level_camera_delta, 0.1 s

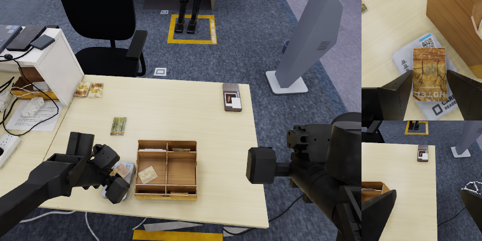R 213 392 195, 2 65 76, 100 -1 -2, 86. L -213 644 236, 27 90 33, 78 0 -62, 43. Camera 696, 0 82 57, 100 0 0

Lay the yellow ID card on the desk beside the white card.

R500500500500500500500 L495501513500490500494
